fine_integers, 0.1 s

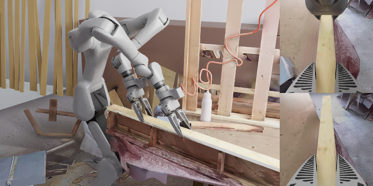R 468 -164 168, 60 -11 -79, -17 -99 0, 66. L 235 -123 170, 52 -9 -85, -17 -99 0, 65. Base. Camera 983 -1493 877, -47 81 -34, 87 50 0
46846,-16437,16767,29066,-2484,9926,6608,23497,-12252,16962,29646,-2491,8444,6504,0,0,0

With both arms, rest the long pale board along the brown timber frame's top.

46997,-16428,16286,29043,-2564,10046,2540,23485,-12332,16392,29631,-2431,8447,2491,-2,8,3
